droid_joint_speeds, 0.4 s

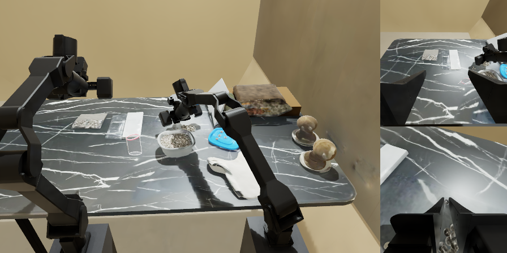R joints 25 149 123 -25 0 0, 584 -1 15, 57 27 -77, 43 -90 0, 8. L joints -1 70 73 -44 -1 0, 350 276 278, 75 1 -66, 0 -100 -1, 86. Camera -415 -13 675, 82 -4 -57, -5 -100 0

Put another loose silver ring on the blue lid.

[-0.04, -0.28, -0.29, 0.00, -0.03, -0.03, 0.95, 0.00, 0.00, 0.00, 0.00, 0.00, 0.00, 0.00]
